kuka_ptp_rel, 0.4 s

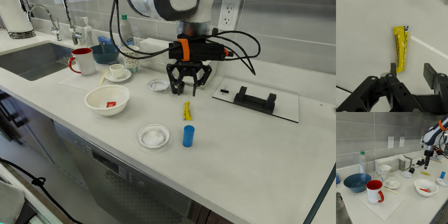R joints -5 17 -18 -120 5 135 -53, 531 -222 76, -3 -1 -100, -46 89 0, 42. Camera 76 -417 383, 67 39 -63, 51 -86 1

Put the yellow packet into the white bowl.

PTP_REL {A1 -0.41, A2 -0.13, A3 0.41, A4 -0.11, A5 -0.19, A6 0.26, A7 -0.28}
GRIP(41.7)
